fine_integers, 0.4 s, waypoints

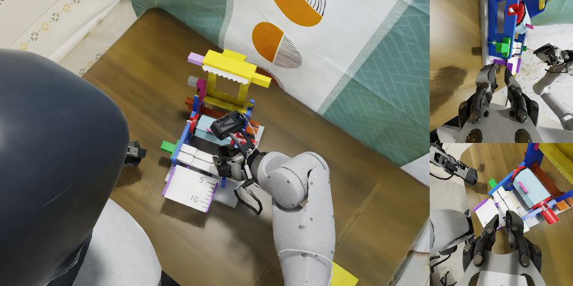R 361 -47 174, -2 72 -69, 89 -31 -35, 13. L 280 129 121, 51 -69 -51, 20 -48 86, 13. Camera 113 -203 1105, 28 19 -94, 55 -83 0
36069,-4708,17383,-20410,-12481,-5061,1347,27984,12851,12136,20645,5437,4542,1261

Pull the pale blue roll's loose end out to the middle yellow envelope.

40420,-1716,17521,-18937,-18434,-6299,1240,27979,12836,12142,20649,5442,4549,1206
